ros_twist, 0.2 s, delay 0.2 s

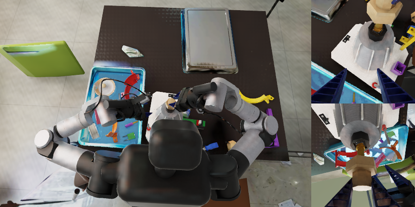R 338 -33 354, 17 50 -85, -93 36 2, 32. L 323 82 293, 33 -63 -70, -89 -46 0, 57. Camera -47 22 1341, 35 2 -94, 4 -100 -1

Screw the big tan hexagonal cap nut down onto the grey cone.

right_twist: {linear: {x: -0.003, y: -0.001, z: -0.015}, angular: {x: 0.00, y: 0.00, z: 0.00}}
right_gripper: {position: 0.000}
left_twist: {linear: {x: 0.000, y: 0.000, z: 0.000}, angular: {x: 0.00, y: 0.00, z: 0.00}}
left_gripper: {position: 0.057}
